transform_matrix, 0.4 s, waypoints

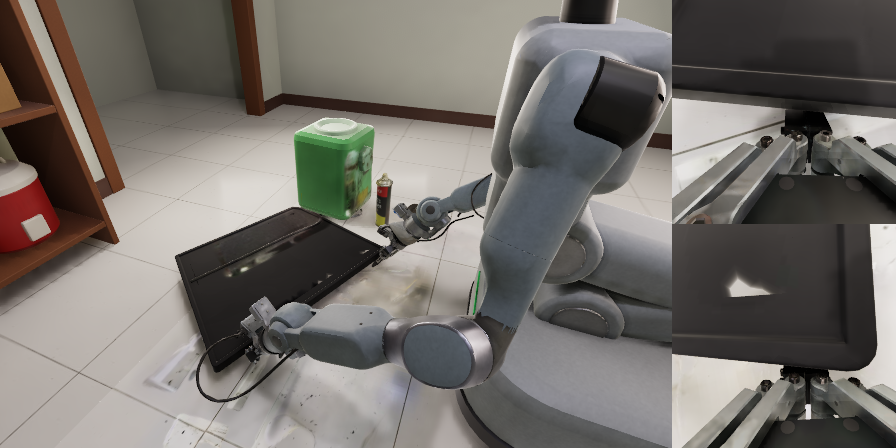R 362 -219 25, 55 11 -83, -25 -93 -28, 0. L 556 262 29, 58 -15 -80, -29 -96 -3, 0. Camera 115 732 852, 32 -77 -56, -93 -38 0
right matrix: 0.798 -0.250 0.548 0.362 -0.363 -0.926 0.107 -0.219 0.481 -0.284 -0.830 0.025; gripper: 0.000
left matrix: 0.761 -0.285 0.582 0.556 -0.247 -0.958 -0.146 0.262 0.600 -0.032 -0.800 0.029; gripper: 0.000

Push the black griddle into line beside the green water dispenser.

right matrix: 0.783 -0.257 0.567 0.385 -0.370 -0.924 0.093 -0.220 0.500 -0.283 -0.819 0.033
left matrix: 0.754 -0.290 0.589 0.571 -0.244 -0.957 -0.160 0.250 0.609 -0.023 -0.793 0.038
